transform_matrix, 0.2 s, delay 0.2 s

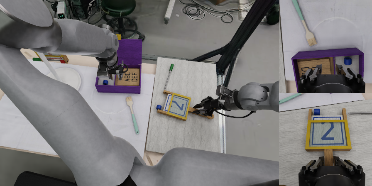R 393 -41 20, 8 51 -85, 99 -17 -1, 22. L 456 355 118, 14 -1 -99, -5 100 -1, 35. Camera 6 173 872, 46 7 -88, 15 -99 0
right matrix: 0.150 0.985 0.083 0.393 0.840 -0.172 0.514 -0.041 0.521 -0.007 -0.854 0.020; gripper: 0.022
left matrix: -0.989 -0.045 0.140 0.456 -0.047 0.999 -0.008 0.355 -0.139 -0.014 -0.990 0.118; gripper: 0.035

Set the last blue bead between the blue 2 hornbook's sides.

right matrix: 0.149 0.985 0.084 0.393 0.840 -0.171 0.514 -0.041 0.521 -0.006 -0.854 0.020; gripper: 0.000
left matrix: -0.986 -0.083 0.142 0.468 -0.082 0.997 0.016 0.394 -0.143 0.004 -0.990 0.119; gripper: 0.036
